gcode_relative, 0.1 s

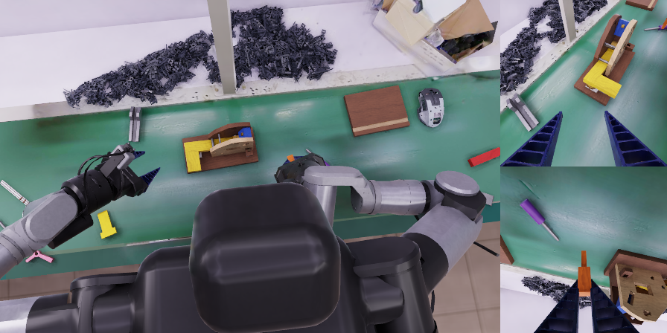R 291 -147 125, 40 0 -91, -28 95 -12, 16. L 326 222 150, 47 -62 -62, -80 -60 0, 58. Camera 82 -11 1159, 20 -2 -98, -11 -99 0

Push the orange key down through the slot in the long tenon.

T1 G91 G1 X7.0 Y22.2 Z4.4 A1.6 B-1.5 C-2.7 S0.0
T2 G91 G1 X0.0 Y0.0 Z0.0 A0.0 B0.0 C0.0 S57.7
